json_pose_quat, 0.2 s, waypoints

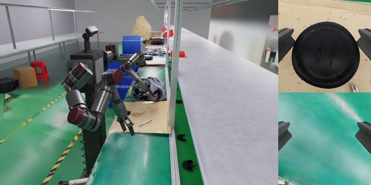R 323 -473 126, 32 0 -95, 61 -76 21, 82. L 446 109 117, 65 6 -76, 10 -100 0, 79. Camera 489 -1495 754, -10 93 -34, 99 11 0
{"right": {"position": [0.323, -0.473, 0.126], "rotation": [0.057, 0.927, 0.338, 0.151], "gripper": 0.082}, "left": {"position": [0.446, 0.109, 0.117], "rotation": [0.015, -0.936, -0.046, -0.347], "gripper": 0.079}}

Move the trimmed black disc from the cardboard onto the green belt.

{"right": {"rotation": [0.056, 0.927, 0.338, 0.151]}, "left": {"position": [0.451, 0.107, 0.133], "rotation": [0.012, -0.935, -0.047, -0.351], "gripper": 0.072}}
